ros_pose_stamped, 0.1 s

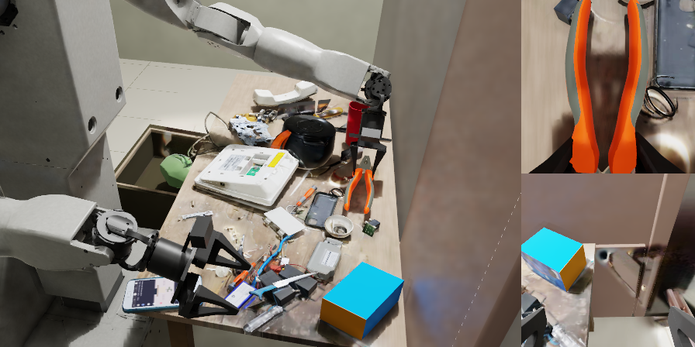R 448 -247 164, 94 1 -34, 0 -100 -2, 89. L 656 255 55, -5 -58 -81, -100 7 0, 41. Camera 565 -738 777, -13 78 -61, 98 18 2
right_pose: {position: {x: 0.4476, y: -0.2465, z: 0.1642}, orientation: {x: -0.817, y: 0.008, z: -0.576, w: 0.010}}
right_gripper: {position: 0.0891}
left_pose: {position: {x: 0.6564, y: 0.2548, z: 0.0545}, orientation: {x: 0.648, y: -0.697, z: 0.208, w: 0.227}}
left_gripper: {position: 0.0413}

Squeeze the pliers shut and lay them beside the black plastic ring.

right_pose: {position: {x: 0.4484, y: -0.2458, z: 0.1664}, orientation: {x: -0.817, y: 0.008, z: -0.576, w: 0.009}}
left_pose: {position: {x: 0.6578, y: 0.2542, z: 0.0558}, orientation: {x: 0.647, y: -0.697, z: 0.211, w: 0.226}}
left_gripper: {position: 0.0004}
